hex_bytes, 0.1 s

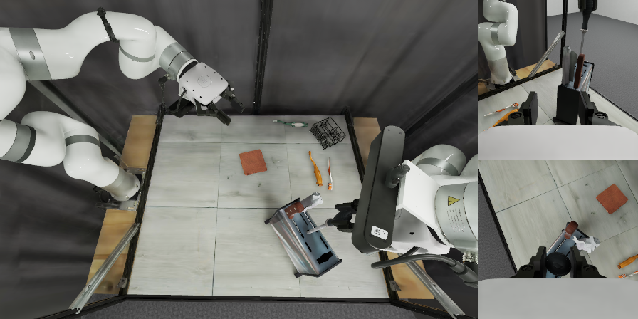R 205 428 79, -38 91 16, 40 1 91, 26. L -13 472 361, 74 31 -60, -62 -3 -78, 48. Camera 880, 0 90 43, 100 0 0

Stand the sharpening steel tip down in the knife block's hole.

7AC7F98C0800800800FFF800800800800800800730
